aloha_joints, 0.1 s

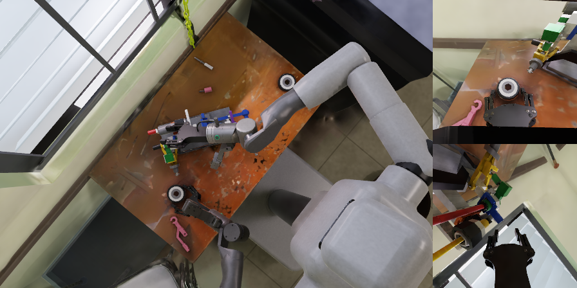R joints 72 27 -102 -95 -64 23 26, 538 87 211, 74 58 -34, -31 75 58, 48. L joints -13 52 72 -109 -60 -13 62, 394 230 18, 85 13 -51, 15 -99 0, 72. Camera 368 78 1330, 3 -6 -100, -78 -62 1
[-0.224, 0.903, 1.248, -1.909, -1.050, -0.221, 1.086, 0.99, 1.262, 0.468, -1.788, -1.661, -1.109, 0.403, 0.453, 0.66]

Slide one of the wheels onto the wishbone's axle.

[-0.201, 0.885, 1.198, -1.882, -1.045, -0.199, 1.058, 1.00, 1.262, 0.468, -1.788, -1.661, -1.109, 0.403, 0.453, 0.67]
